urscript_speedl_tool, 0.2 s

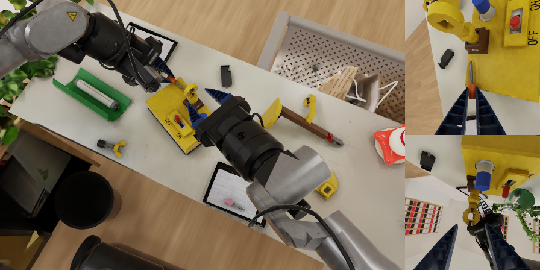R -6 611 266, -48 49 73, -77 17 -62, 44. L -85 690 359, 65 75 -7, -61 47 -63, 11. Camera 758, 0 96 29, 100 0 0

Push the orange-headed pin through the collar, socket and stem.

speedl(in_tool([0.002, -0.002, -0.002, 0.00, 0.00, 0.00]), a=5) # right
rq_move(141) # right
speedl(in_tool([0.011, 0.015, 0.020, -0.15, 0.14, 0.42]), a=5) # left
rq_move(255) # left
